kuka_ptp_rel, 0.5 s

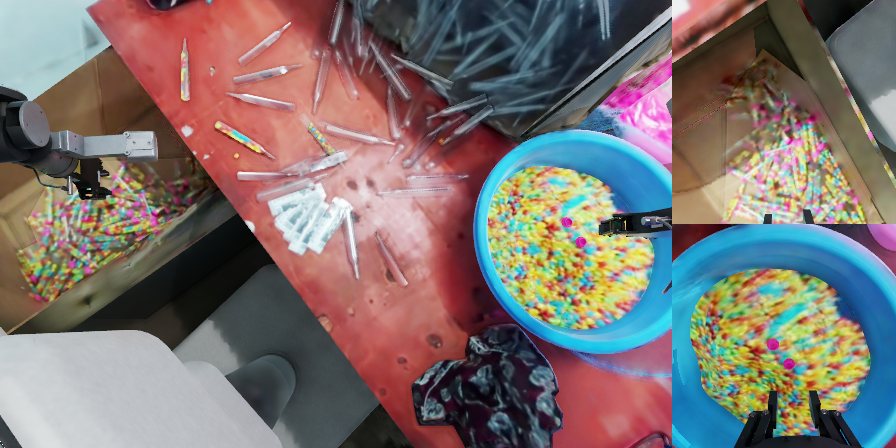R joints 102 20 -129 -50 80 58 40, 577 -182 165, 7 7 -99, 67 -74 0, 29. L joints -36 102 108 -112 -51 22 -1, 78 474 -48, 1 5 -100, -59 -81 -5, 29. Camera 212 0 763, 15 15 -98, 72 -69 1

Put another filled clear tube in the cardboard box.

R: GRIP(29.7)
L: PTP_REL {A1 7.37, A2 4.21, A3 -29.78, A4 -9.65, A5 14.22, A6 11.47, A7 -23.52}
L: GRIP(29.5)
